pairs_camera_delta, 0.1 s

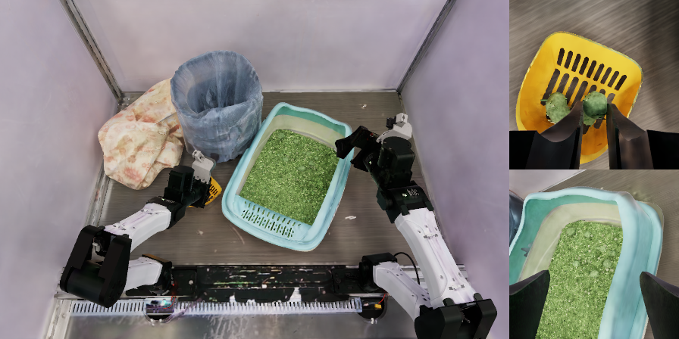R 276 -63 867, -10 -63 77, 90 28 35, 87. L -166 77 1031, 32 -24 92, 90 39 -22, 20. Camera 978, 0 -49 -87

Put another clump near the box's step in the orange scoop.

R: position x=+0 y=+0 z=+0 rotation rx=+0.1 ry=+0.0 rz=+0.0 | L: position x=+5 y=-6 z=-2 rotation rx=+0.8 ry=+0.5 rz=-0.3 grip=-7
